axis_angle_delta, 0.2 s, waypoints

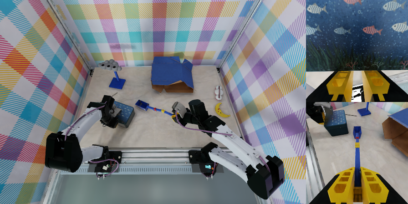R 210 -116 143, 42 64 -64, 83 -55 0, 11. L 192 273 56, 4 0 -100, -38 -92 -1, 16. Camera -109 0 850, 51 1 -86, 0 -100 -2

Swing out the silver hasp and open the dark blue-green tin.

right position: -0.3 -1.3 -3.1; rotation: -0.94 0.01 -0.35 2.2; gripper: 0.0
left position: -0.2 0.1 -0.2; rotation: -0.12 -0.72 -0.69 0.8; gripper: 1.1
